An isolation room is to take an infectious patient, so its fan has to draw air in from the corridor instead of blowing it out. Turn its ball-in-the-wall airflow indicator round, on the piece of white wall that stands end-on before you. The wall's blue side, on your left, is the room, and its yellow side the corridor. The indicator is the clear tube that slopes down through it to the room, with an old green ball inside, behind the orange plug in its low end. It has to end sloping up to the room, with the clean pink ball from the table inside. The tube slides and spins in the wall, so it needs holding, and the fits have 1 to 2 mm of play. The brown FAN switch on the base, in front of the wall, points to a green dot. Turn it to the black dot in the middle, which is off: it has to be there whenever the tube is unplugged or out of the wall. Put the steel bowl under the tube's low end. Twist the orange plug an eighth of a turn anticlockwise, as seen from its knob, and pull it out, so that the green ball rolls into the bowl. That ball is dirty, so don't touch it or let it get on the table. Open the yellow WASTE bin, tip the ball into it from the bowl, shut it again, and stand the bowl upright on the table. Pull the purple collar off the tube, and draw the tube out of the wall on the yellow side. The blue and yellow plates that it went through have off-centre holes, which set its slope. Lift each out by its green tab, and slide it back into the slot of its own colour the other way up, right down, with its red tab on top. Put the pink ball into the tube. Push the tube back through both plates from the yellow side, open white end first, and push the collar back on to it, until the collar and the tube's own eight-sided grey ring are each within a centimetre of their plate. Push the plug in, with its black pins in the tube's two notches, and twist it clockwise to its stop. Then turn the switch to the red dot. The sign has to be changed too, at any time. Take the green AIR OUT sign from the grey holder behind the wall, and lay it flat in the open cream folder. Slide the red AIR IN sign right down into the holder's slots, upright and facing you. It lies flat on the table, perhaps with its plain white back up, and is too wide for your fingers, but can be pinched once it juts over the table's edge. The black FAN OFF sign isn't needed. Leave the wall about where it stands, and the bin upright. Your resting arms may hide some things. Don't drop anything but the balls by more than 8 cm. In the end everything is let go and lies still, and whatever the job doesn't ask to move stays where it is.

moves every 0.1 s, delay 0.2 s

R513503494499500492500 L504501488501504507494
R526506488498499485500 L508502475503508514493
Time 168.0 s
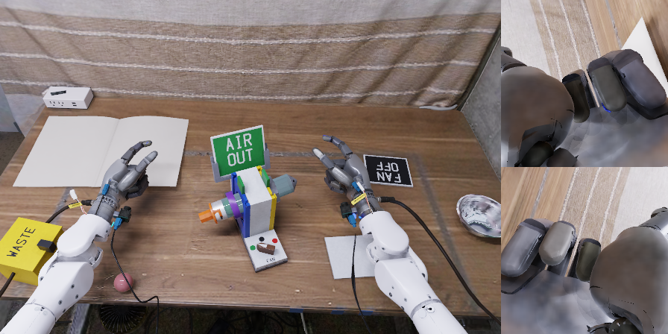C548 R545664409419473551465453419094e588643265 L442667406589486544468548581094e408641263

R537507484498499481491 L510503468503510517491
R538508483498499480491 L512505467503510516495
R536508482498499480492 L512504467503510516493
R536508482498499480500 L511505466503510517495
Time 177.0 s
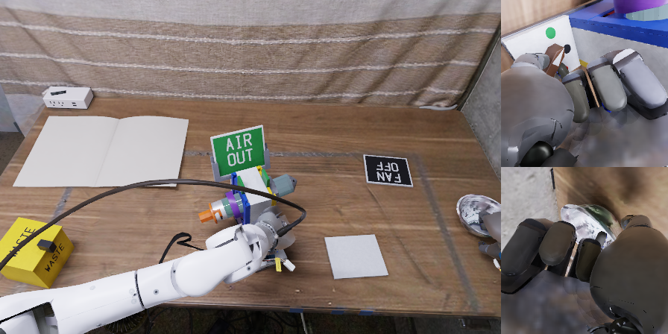C548 R648698368514593535466537414018e621614239 L513696357465590527560499580013e416633288

R499501500500500500495 L498502499503518504490
R499503498 L498502499503518503490
R499503498 L498502499502519503490
R499503498 L498502499502519503490
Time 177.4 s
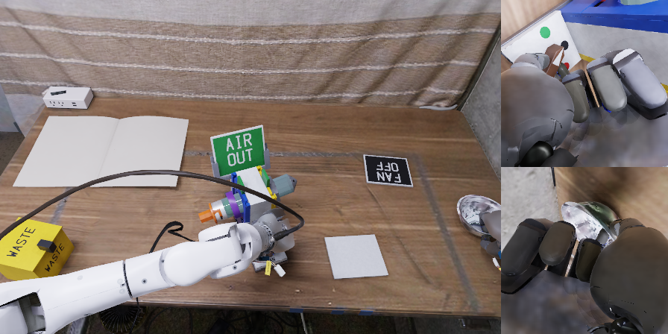C548 R648697369514592536467538414002e620614239 L513696357469587537575499566013e412629290

R499503498 L498502499502519502490
R499503499 L498502499501518502490
R500503499 L498502499500518502490
R500502499 L498502499500519501490
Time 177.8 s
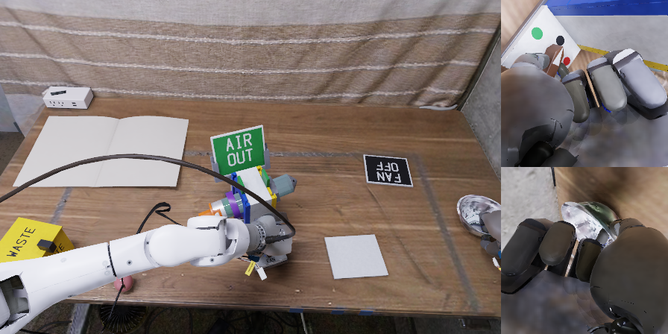C548 R648697369514592536467538414002e620614239 L513696357478586546589499545013e408623293

R500502498 L498502499500512501533
R500502498 L498502499500504501533
R500502499 L499502498500501501524
hold
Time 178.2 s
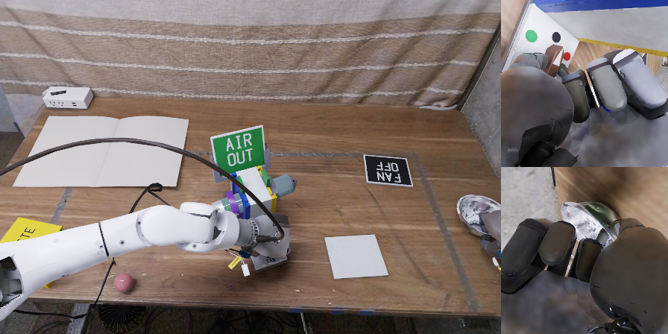C548 R648697369514592536467538414002e620615239 L512697357485586549595500530037e407618296

hold
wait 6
R496485498 L504486494
R493470498 L507471487
R480472497501497499500 L506476491
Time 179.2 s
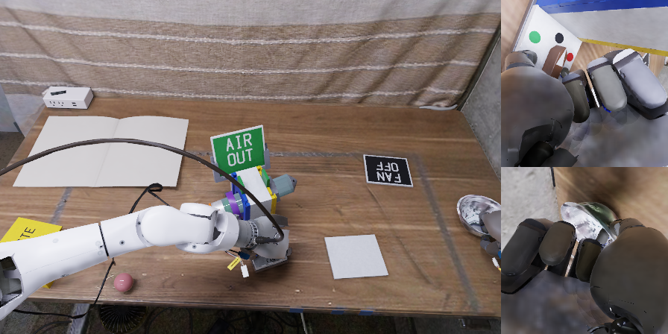C548 R648697368513593535466537414002e621613238 L513696356484586549595501530040e407618296

R470478498502495499500 L502489499
R463486496501495499500 L497499502
R464489496502496499500 L498500501
R463489498503496500500 L498500501
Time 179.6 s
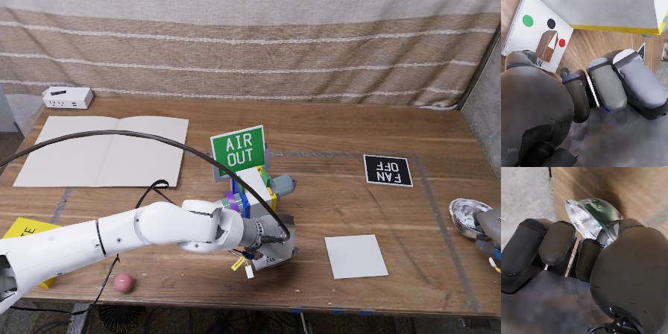C548 R638692364512594533469535412000e622609233 L515690353485586549596500529040e406617296

R462491497502496500500 L499500501
R475490500502497500500
R475489500502497500500
R471489499503497499500
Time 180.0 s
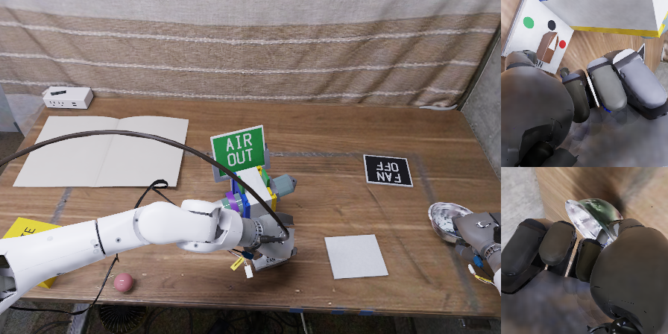C548 R624691361510594534474535410000e622609229 L514690353485586549596500529040e406617296

R462489499503495500500
R474492500502497500500
R475491500502497500500
R470490499502497500500
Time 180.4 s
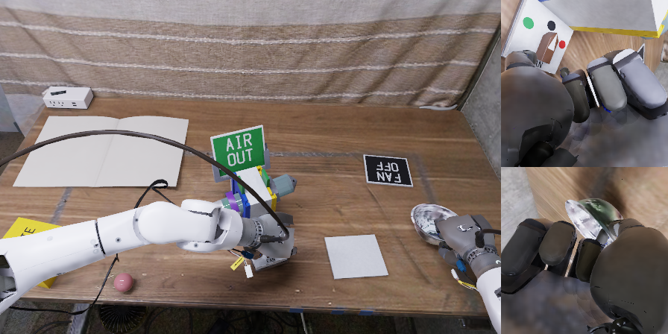C548 R613690359509593535478536409000e622609228 L514690353485586549596500529040e406617296

R461490498502496500500
R474491500502497500500
R474491501503497500500
R470489500503496499500
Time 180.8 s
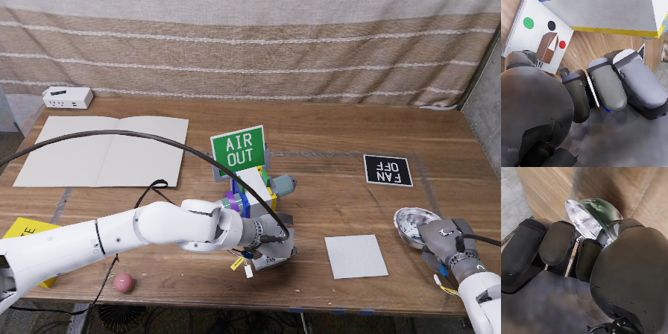C548 R602690356507594534481535408000e621609227 L514690353485586549596500529040e406617296

R461490498502495500500
R474490501502497500500
R474489502503497500500e498506501
R469488502503497500500
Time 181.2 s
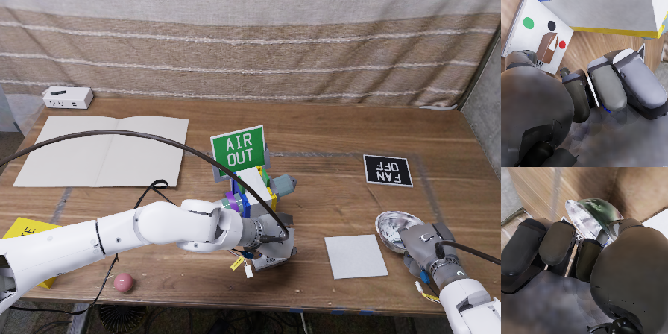C548 R591690353506594534485535407000e621610227 L514690353485586549596500529040e406617296

R463489500503496501500
R474489502503497501500
R480489503503498500500
R482489504503498500500
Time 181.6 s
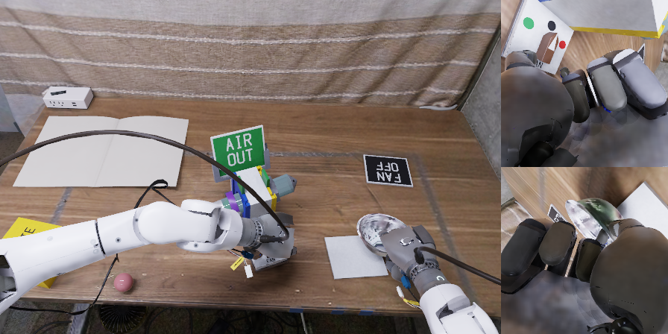C548 R579690350504594535490535407000e620613227 L514690353485586549596500529040e406617296

R481489504503498501500
R485489504
R488489505503499500500
R490490505
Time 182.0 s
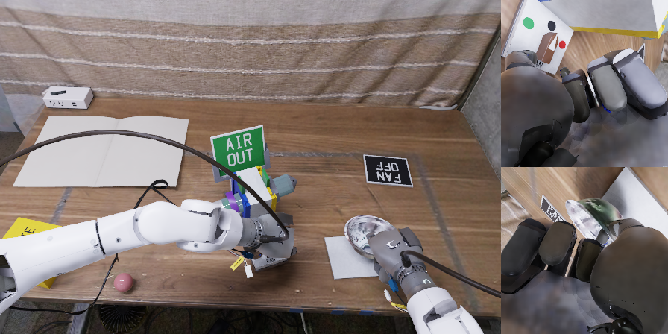C548 R573689349504593535492536407000e619615228 L514690353485586549596500529040e406617296

R492490506
R493490506502499500500
R493489506
R492489506503499500500
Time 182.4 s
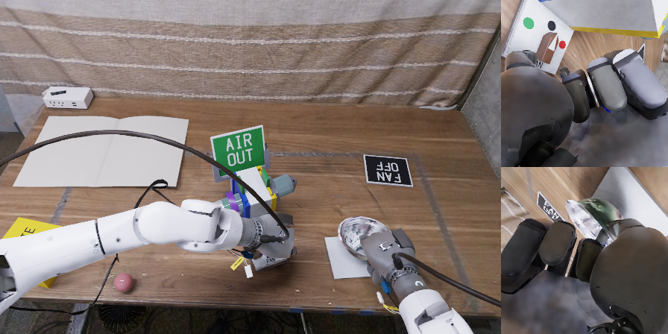C548 R570690348503594535492535407000e619616228 L514690353485586549596500529040e406617296

R495490506503499500500
R498490506
R500490507
R500490507503500500500
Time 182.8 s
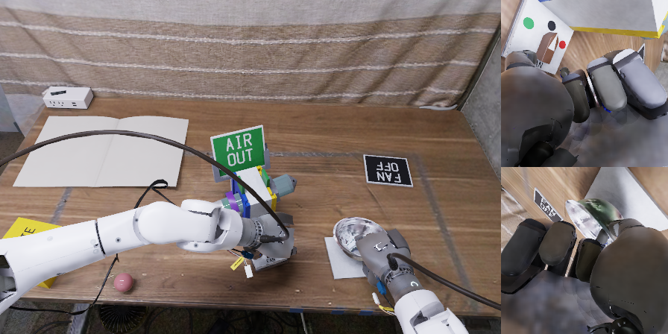C548 R568689348503594535493535407000e618616228 L514690353485586549596500529040e406617296

R501490507
R501490507503500500500
R501492506
R501496504
R500498502
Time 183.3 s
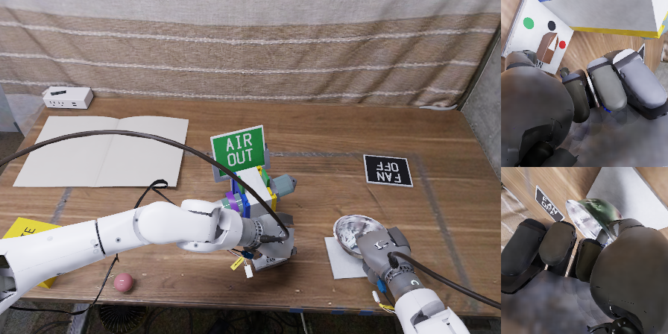C548 R568687349502593537493537407000e618616228 L514690353485586549596500529040e406617296

hold
hold
hold
hold
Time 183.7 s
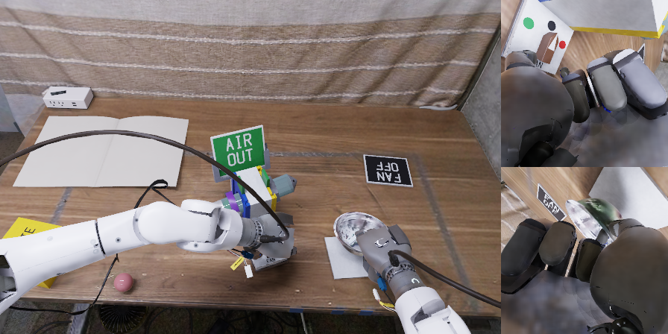C548 R568687349503593537493537408000e618616228 L514690353485586549595499531040e403616294

L486493499499495496500
L473487497497491493500
L467486497496491492500
L469485496496492491500
L467484496495491491500
L468485496495491492500
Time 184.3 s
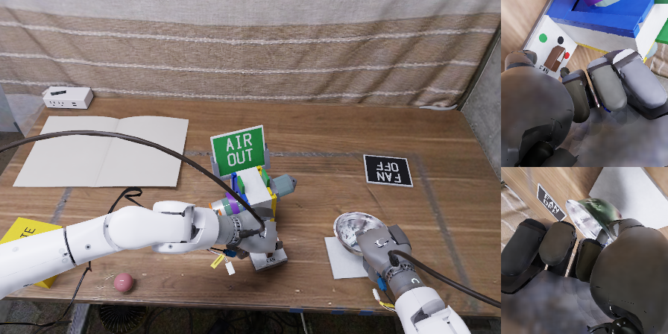C548 R568687349503593537493537408000e618616228 L504685352489589543591491541040e395614287

R488498493502496500500 L468484497496491492500
R476497485503493500500 L467484496496490491500
R471500480502492501500 L468486496496491492500
R470502478502492501500 L469488497496491492505
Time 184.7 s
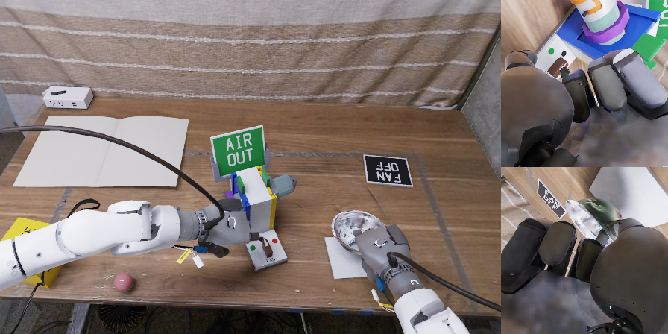C548 R564685348501591541498541409000e618616228 L491678351495593536583484553040e384607277

R469501478503491500500 L470487499496490491505
R471501480502492501500 L473489500496491492500
R471502480502492501500 L477492502496492492500
R468500480503491500500 L479493504495491491500
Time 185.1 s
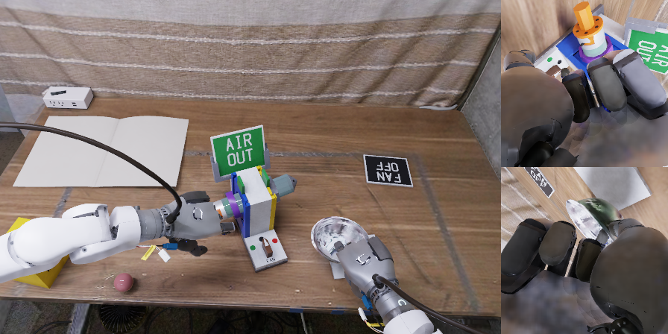C548 R552685341496589545508545411000e618615225 L479673350502595530573478565043e378599268

R470501480502492501500 L479495505496491492500
R469502482502492501500 L482498508496491492500
R467502483502492501500 L485499509495490491500
R468502484501493501500 L486500509496491492500
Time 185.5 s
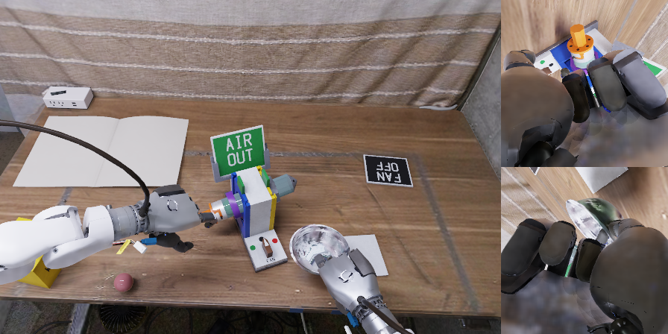C548 R539684333490587549520550416000e617617223 L472670353513596525559473576043e375595263

R467502487501494501500 L487501509496491493500
R464503489501494501500 L488502509495491492500e500504495
R465504490500494502500 L489502510495491492500e500505495
R465504492500495502500 L489501510496491491500
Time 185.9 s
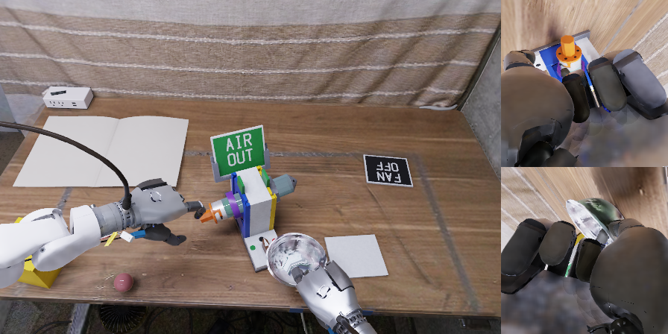C548 R528685328486586549527551419000e614621222 L467670356520596521547472583043e374594261

R464504493500495501500 L490500510496491491500
R463505493499495501500 L489501511496491492500
R463505494499495501500 L488501511496491492500
R462505495500495501500 L489501511495491491500
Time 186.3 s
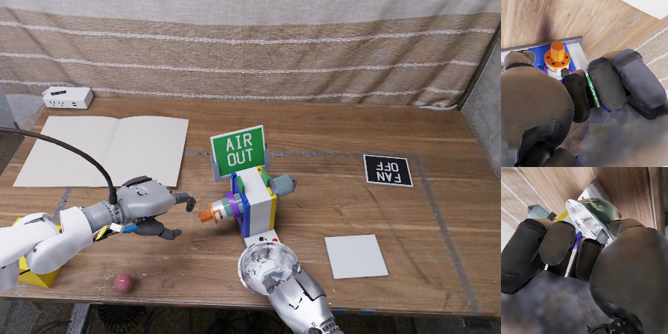C548 R514687324481586548533551421000e609627221 L463670361529594519533472590043e374595260

R463504495500496501500 L489502509495491491500
R463505502499497501500 L489502510495491491500
R462505508499497501500 L488502511495490491500
R468503510 L490502510496492492500
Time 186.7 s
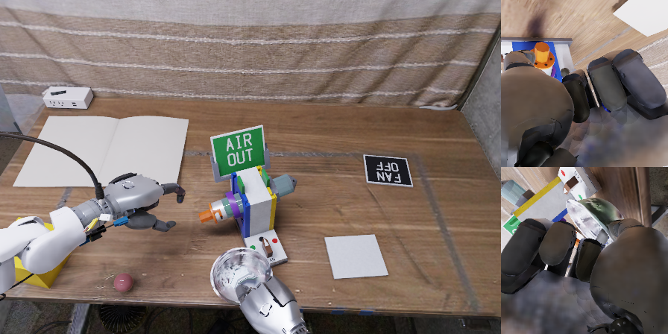C548 R499690323478586546539551423000e600636222 L458669366540590518515475596044e375596260

R474502519 L490502510495491491500
R477504528500501501500 L488501512494489489500
R484502525 L491501509496492492500e501508496
R487500527501503501500 L490502509496492492500e502509496
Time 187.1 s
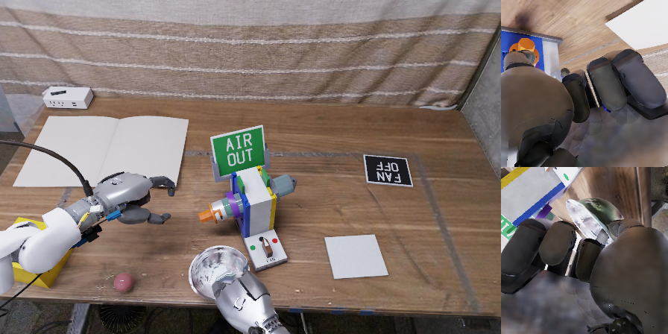C548 R489692330478586546539551423000e592643226 L453669371549585518499480598044e375597260

R487503531500504501500 L488500512495489489500
R490502525 L490500510496492493500
R489500527500502501500 L491500510496492493500
R488503530500503500500 L490499513495490490500
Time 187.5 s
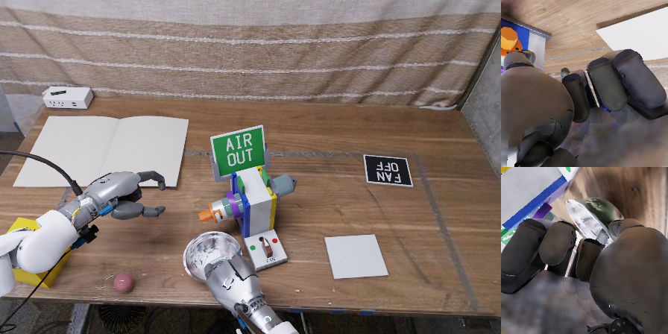C548 R486693338479586547536551422000e585647232 L449670374555581519486487598044e375599259

R490502525 L491499510497492492500
R490500522500502501500 L492500509497493493500
R491501520500502501500 L492499509497493493500
R491501520 L493499509497493494500
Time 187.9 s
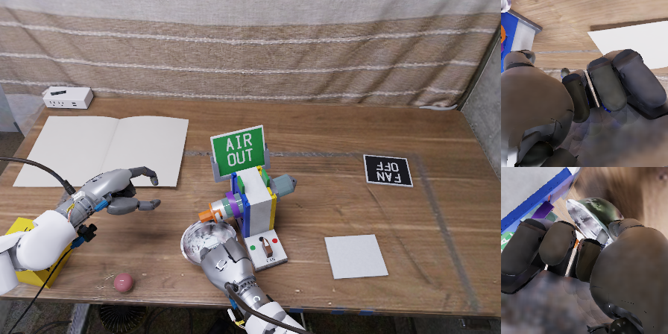C548 R483694347481586548534551421000e578650237 L446670378563575521474495596044e376600259

R492501517500502501500 L494499507498494495500e502508496
R495500511 L497499504499497497500e502508496
R495501508
R496502507
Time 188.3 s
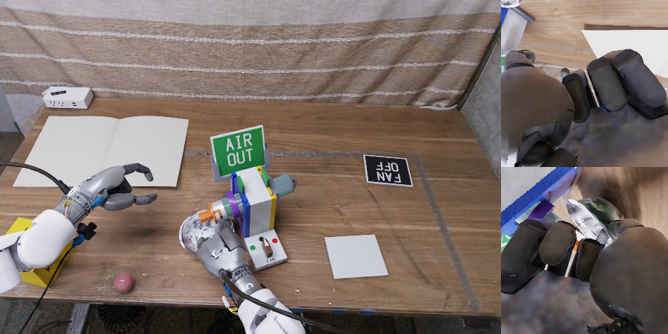C548 R481695354481586548532551420000e574651241 L443669381566572524466500594044e376602259

R496503507
R496503506500501500500
R496503506
R495504506
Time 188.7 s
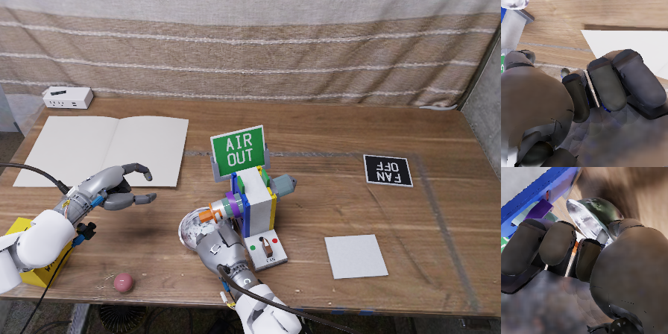C548 R480696356482586548532552420000e572652243 L443669381566571524466500594044e376603258

R497504505 Le501506496
R498503502499501500528 Le501506496
R499502499499501500528
R498502499499500501518
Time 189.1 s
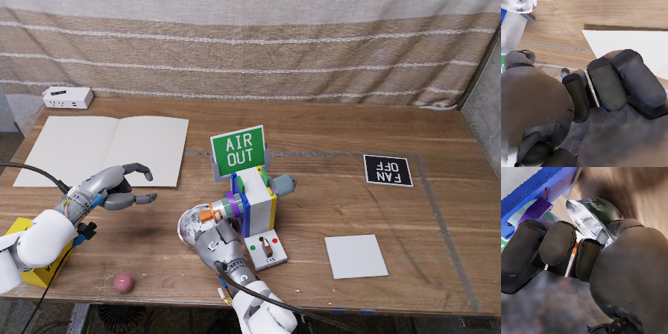C548 R479697358482585549531552420016e570652245 L444669381566571524466500594044e377604258

R498501499
hold
hold
hold
